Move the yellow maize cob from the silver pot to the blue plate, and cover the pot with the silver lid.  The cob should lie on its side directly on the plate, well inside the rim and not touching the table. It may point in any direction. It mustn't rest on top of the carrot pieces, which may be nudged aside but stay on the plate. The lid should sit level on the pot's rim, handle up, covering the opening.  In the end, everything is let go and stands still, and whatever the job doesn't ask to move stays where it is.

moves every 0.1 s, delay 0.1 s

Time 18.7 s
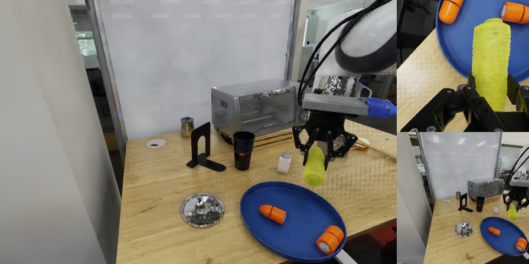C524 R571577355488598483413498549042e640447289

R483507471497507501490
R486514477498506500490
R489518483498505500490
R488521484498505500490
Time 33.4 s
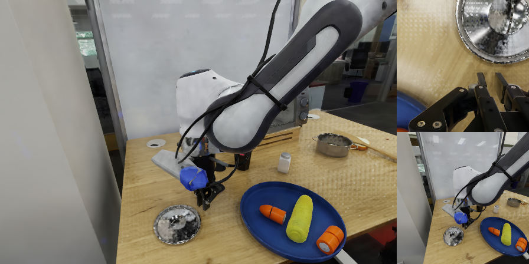C524 R499602351502600497431503572019e595474324

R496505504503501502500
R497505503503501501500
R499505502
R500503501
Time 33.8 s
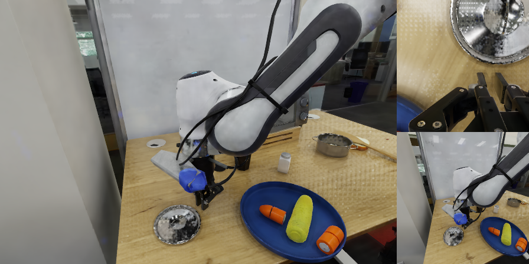C524 R498603352500600500431500573019e595475324

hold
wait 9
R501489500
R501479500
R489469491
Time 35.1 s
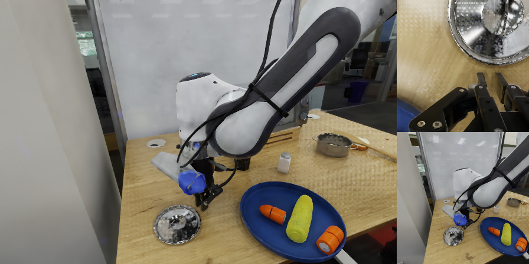C524 R497603353500600500432500573019e594475324

R479463481
R469473471
R463484467
R464496469497501498500
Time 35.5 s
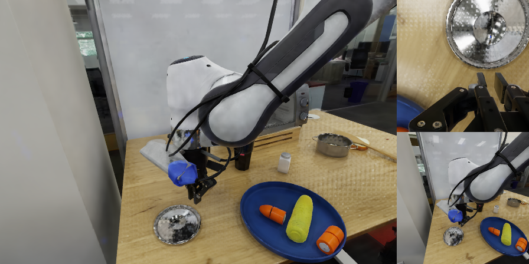C524 R492594349499600503431497572019e595473321

R471504478496501498500
R478515487496501498500
R484521494497501498500
R488524497497501498500
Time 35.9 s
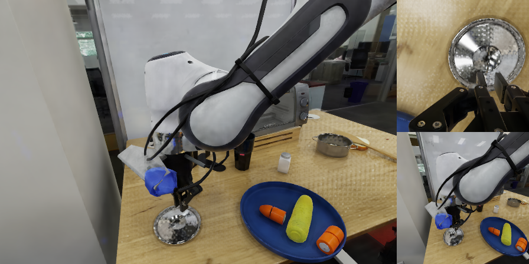C524 R485594342499600502431497572019e591476319

R490522497497501498500
R491516498
R491513499
R492511500
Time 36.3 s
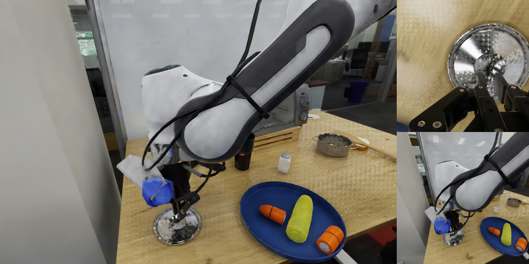C524 R484599341500600501431499572019e588479320

R493512500
R493513500
R493514500
R492512500
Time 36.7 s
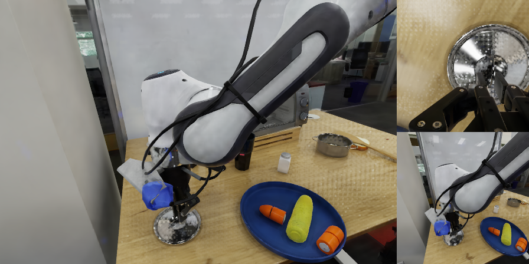C524 R484601341501600500431500572019e587480320

R492510500
R492507500
R492505500
R492505501
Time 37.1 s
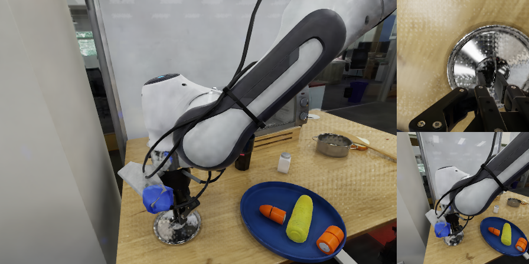C524 R484602341501600500431501573019e587481320

R492505501
R493505501
R495504500
R497502500
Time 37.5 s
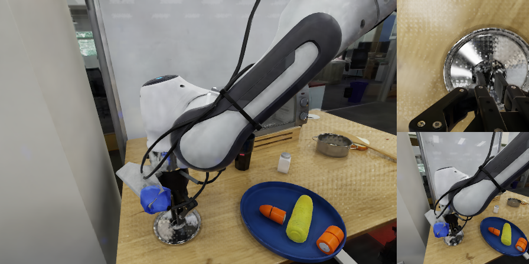C524 R482603341500600500431500573019e586482320

hold
hold
R502498499
R503499499
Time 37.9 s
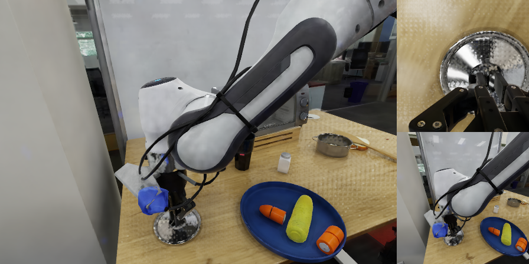C524 R481604341500600500431500573019e585483321

R503499499
R503499499
R503499499
R503499499
R503499499
R503499499500500500480
R502499499500500500480
R502499499500500500484
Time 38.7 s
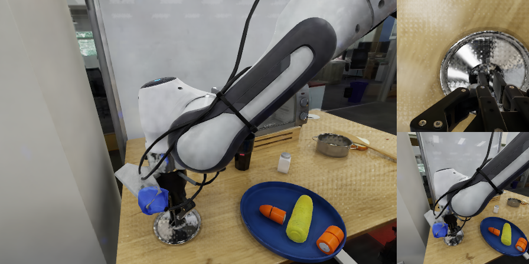C524 R481604341500600500431500573010e585483321

R502499499500500500495
R502499499
R502499499
R502499499
R502499499
R502499499
